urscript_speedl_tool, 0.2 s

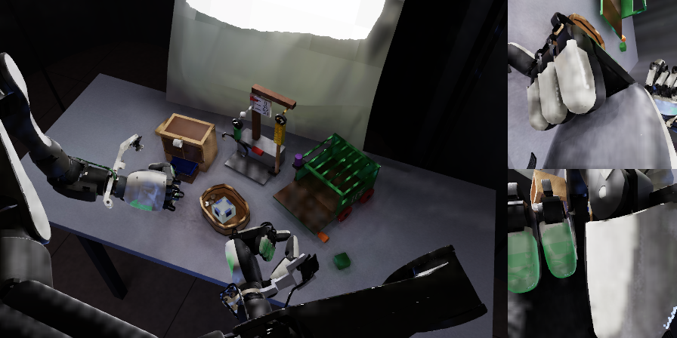R 68 744 433, 72 31 62, 65 0 -76, 0, tips 31 84 72, 35 63 76, 26 77 6, 42 73 -5, 58 70 -17. L -214 843 647, 20 82 53, 93 1 -38, 14, tips 19 -89 70, 21 -52 84, 10 -74 11, 26 -74 1, 43 -74 -10. Camera 880, 0 77 63, 100 0 0

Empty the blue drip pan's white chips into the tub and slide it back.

speedl(in_tool([0.000, 0.000, 0.000, 0.00, 0.00, 0.00]), a=5) # right
rq_move(255) # right
set_thumb([0.000, 0.000, 0.000]) # right
set_index([0.000, 0.000, 0.000]) # right
set_middle([0.000, 0.000, 0.000]) # right
set_ring([0.000, 0.000, 0.000]) # right
set_little([0.000, 0.000, 0.000]) # right
speedl(in_tool([0.023, 0.001, 0.018, 0.00, 0.00, 0.00]), a=5) # left
rq_move(255) # left
set_thumb([0.000, 0.000, 0.000]) # left
set_index([0.000, 0.000, 0.000]) # left
set_middle([0.000, 0.000, 0.000]) # left
set_ring([0.000, 0.000, 0.000]) # left
set_little([0.000, 0.000, 0.000]) # left
